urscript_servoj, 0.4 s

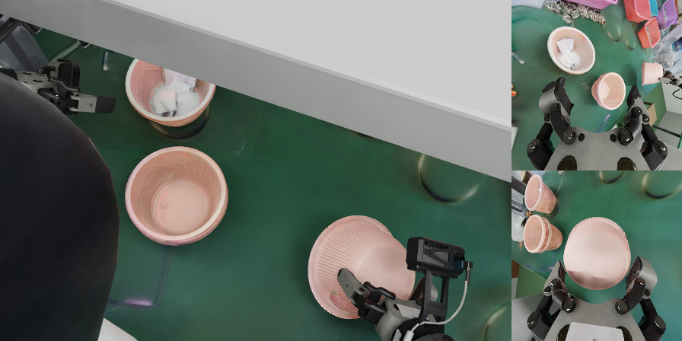R joints -113 -36 94 -126 -20 5 39, 342 -223 148, 55 50 -67, 30 -87 -40, 116. L joints 63 0 -38 -122 -19 -1 -9, 385 246 225, 59 -56 -58, -23 -81 54, 100. Camera 155 -126 949, 30 15 -94, 45 -89 0
servoj([-1.9765, -0.6213, 1.6431, -2.1907, -0.3460, 0.0864, 0.6815]) # right
rq_move(10) # right
servoj([1.1012, -0.0069, -0.6621, -2.1274, -0.3269, -0.0168, -0.1487]) # left
rq_move(44) # left

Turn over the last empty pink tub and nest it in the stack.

servoj([-1.8736, -0.7982, 1.6097, -2.0882, -0.1721, -0.1409, 0.5820]) # right
rq_move(97) # right
servoj([1.0259, -0.3491, -0.6926, -1.8768, -0.5857, -0.1132, -0.4048]) # left
rq_move(90) # left
